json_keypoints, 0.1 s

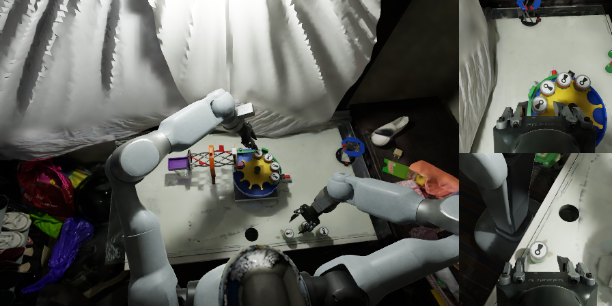R 240 -238 95, -23 43 -87, 88 48 0, 53. L 553 -101 263, 0 -48 -88, -100 1 0, 45. Camera 14 46 1230, 46 -3 -89, -8 -100 0
{"right": {"points": [267.6, -288.7, 200.2, 207.6, -255.0, 95.4, 271.7, -220.1, 95.3]}, "left": {"points": [553.5, -42.9, 368.2, 520.4, -100.7, 263.1, 585.8, -101.2, 263.1]}}

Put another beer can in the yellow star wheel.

{"right": {"points": [263.9, -289.3, 193.8, 203.1, -255.0, 89.5, 267.5, -220.0, 89.2]}, "left": {"points": [553.4, -42.9, 368.0, 520.6, -100.6, 263.0, 585.5, -101.1, 263.0]}}
